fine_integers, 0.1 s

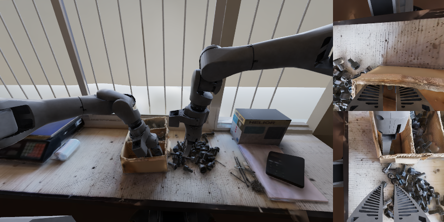R 213 -61 119, 13 11 -98, 99 -12 12, 28. L 220 63 36, -1 -34 -94, 2 94 -34, 33. Base. Camera -238 26 565, 88 -1 -47, -2 -100 -2
21255,-6130,11888,23336,20838,2720,2785,22026,6324,3591,-281,-30864,5477,3327,0,0,0

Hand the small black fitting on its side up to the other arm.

19999,-7365,9635,25668,18203,1422,2878,21831,6225,7097,-517,-30672,5885,3768,-7,0,0
